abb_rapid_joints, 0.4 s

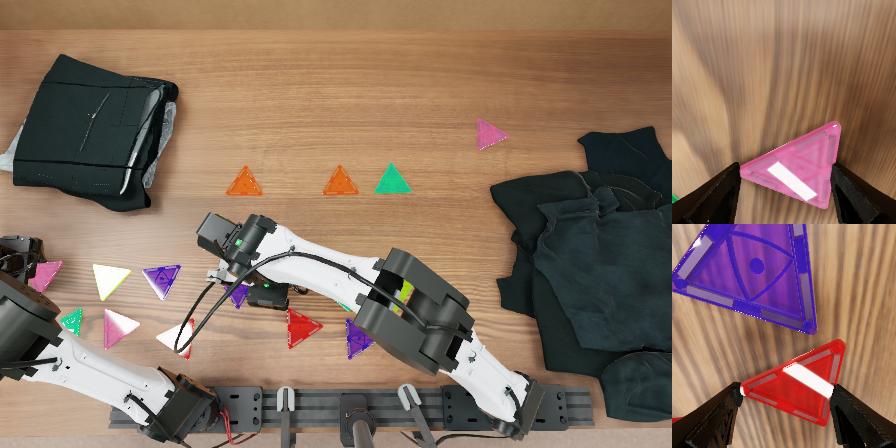R joints 62 132 101 -59 0 -21, 212 130 13, -1 -1 -100, 99 -15 0, 62. L joints 54 122 85 -53 0 -39, 227 565 14, 0 -2 -100, 100 6 0, 62. Camera 26 28 899, 32 0 -95, -1 -100 0
T_ROB_R: MoveAbsJ [61.6,131.7,100.6,-59.3,-0.1,-20.6], vmax, fine, tool0;
T_ROB_R: g_MoveTo 61.9;
T_ROB_L: MoveAbsJ [53.7,122.3,85.1,-53.4,0.0,-38.8], vmax, fine, tool0;
T_ROB_L: g_MoveTo 62.0;

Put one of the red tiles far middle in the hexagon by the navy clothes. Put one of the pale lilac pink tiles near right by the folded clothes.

T_ROB_R: MoveAbsJ [61.5,129.4,104.0,-63.2,-0.1,-20.9], vmax, fine, tool0;
T_ROB_R: g_MoveTo 55.9;
T_ROB_L: MoveAbsJ [51.5,115.6,87.7,-63.0,-0.1,-40.9], vmax, fine, tool0;
T_ROB_L: g_MoveTo 56.4;
